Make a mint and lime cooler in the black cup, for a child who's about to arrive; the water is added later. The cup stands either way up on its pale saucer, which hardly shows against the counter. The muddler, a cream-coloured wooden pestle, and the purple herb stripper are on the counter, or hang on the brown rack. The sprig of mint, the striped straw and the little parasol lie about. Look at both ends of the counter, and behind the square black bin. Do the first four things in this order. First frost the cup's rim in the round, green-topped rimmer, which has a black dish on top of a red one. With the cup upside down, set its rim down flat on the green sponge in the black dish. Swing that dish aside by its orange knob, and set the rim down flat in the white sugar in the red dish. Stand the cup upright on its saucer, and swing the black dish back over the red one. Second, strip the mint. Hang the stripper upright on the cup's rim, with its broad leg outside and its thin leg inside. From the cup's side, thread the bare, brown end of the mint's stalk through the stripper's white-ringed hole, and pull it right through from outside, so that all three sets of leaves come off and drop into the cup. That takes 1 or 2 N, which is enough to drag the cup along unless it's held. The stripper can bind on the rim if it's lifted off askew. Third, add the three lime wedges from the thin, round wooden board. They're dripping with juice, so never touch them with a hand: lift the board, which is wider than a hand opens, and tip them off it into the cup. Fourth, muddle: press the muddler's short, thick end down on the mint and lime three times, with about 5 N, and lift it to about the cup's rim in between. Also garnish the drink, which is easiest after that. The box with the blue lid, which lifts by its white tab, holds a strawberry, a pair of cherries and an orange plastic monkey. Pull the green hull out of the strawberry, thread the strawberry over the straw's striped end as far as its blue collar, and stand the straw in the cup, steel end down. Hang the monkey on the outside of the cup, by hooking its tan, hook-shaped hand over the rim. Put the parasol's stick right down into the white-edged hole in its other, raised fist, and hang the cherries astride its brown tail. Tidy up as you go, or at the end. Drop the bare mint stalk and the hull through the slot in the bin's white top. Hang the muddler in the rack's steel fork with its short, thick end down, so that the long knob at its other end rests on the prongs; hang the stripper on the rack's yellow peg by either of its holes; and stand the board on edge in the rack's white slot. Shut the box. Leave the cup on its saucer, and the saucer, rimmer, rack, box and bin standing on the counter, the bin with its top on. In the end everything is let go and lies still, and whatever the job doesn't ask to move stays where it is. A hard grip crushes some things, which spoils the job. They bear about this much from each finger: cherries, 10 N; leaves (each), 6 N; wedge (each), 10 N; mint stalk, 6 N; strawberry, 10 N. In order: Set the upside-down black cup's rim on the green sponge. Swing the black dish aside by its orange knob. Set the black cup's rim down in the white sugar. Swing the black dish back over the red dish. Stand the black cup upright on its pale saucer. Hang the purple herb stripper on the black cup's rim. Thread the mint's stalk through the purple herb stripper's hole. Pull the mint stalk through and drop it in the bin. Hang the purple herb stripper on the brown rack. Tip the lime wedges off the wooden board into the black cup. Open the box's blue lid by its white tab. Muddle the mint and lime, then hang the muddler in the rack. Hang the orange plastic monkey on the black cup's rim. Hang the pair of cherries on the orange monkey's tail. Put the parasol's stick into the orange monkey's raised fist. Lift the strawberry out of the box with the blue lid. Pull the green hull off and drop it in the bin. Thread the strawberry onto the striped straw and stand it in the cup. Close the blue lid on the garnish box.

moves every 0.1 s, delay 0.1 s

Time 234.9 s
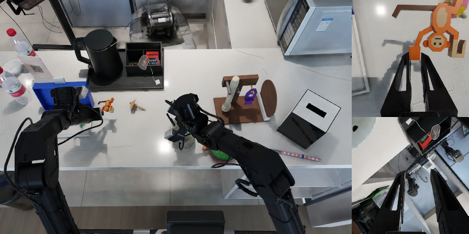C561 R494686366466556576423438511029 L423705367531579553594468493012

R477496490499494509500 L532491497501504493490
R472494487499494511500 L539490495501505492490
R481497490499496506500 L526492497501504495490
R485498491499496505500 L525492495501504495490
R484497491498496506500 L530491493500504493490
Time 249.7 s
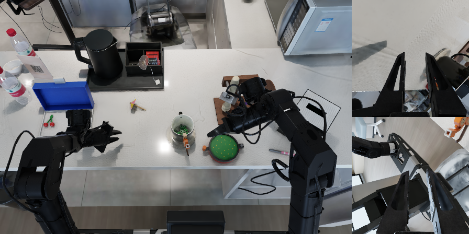C561 R520672328420558484551579534020 L439714348550576542540437566022

L467506506507506512500
L473505506504503509500
L473505505504503508500
L467505506506506512500
L472505504504503509500
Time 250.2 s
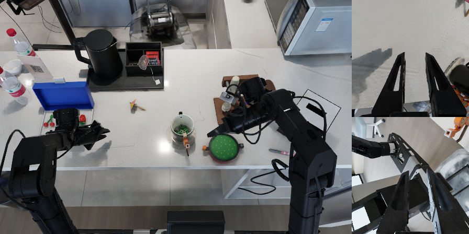C561 R520672328420558484551579534020 L426715351541578547558438553022

L472504504504503508500
L467504505505506512500
L472503504503503509500
L472502503504504509500
L466503503505507512500
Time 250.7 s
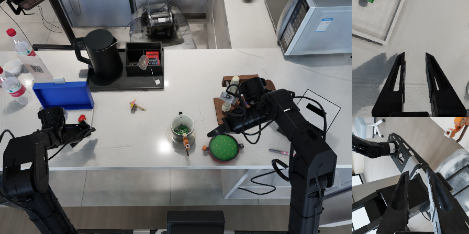C561 R520672328420558484551579534020 L412716353531580551573446541022

L472503503503503509500
L472502503503503509500
L467501503504507512500
L472501502503503509500
L471501501503503509500
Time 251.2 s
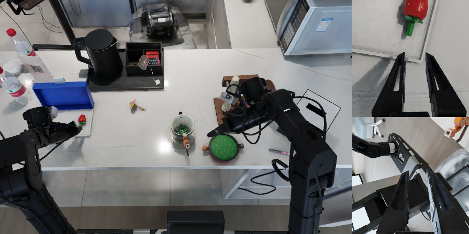C561 R520672328420558484551579534020 L398715355521581555586458529022

L467501501504507513500
L472501501503503509500
L472500501503503509500
L466498502504507513500
L472499502503504510500
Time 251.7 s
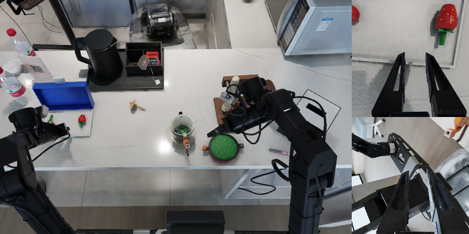C561 R520672328420558484551579534020 L385715355512581558595474516022

L474499501502502509500
L476499500502504510500
L476498500502503509500
L481500500501502506500
L485500500501502505500
